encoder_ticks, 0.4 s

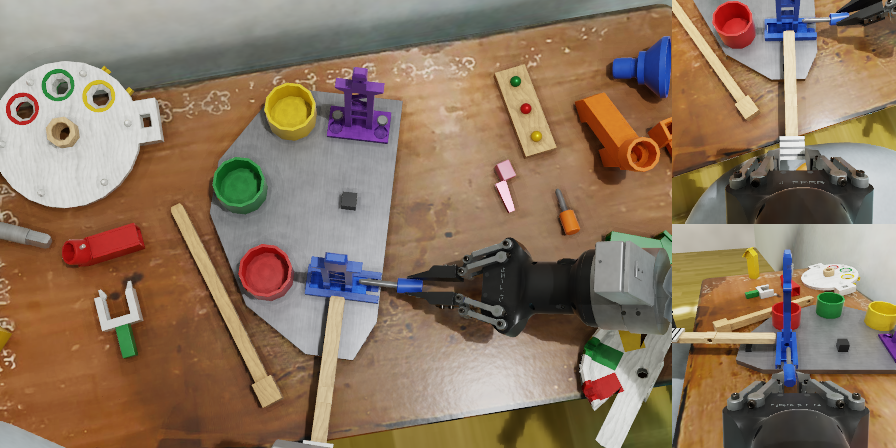R joints 0 33 -75 89 52 9 -36, 435 -71 38, 9 84 -54, 99 -12 -1, 14. L joints 153 69 -85 -133 -149 -24 -68, 260 31 44, 27 -5 -96, -14 -99 1, 30. Camera 308 -7 864, 23 2 -97, 0 -100 -2
2051,2429,1200,3058,2642,2156,1641,14,3786,2832,1086,536,356,1777,1272,30

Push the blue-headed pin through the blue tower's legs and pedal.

2052,2429,1200,3058,2642,2156,1641,0,3786,2826,1087,550,357,1790,1278,0
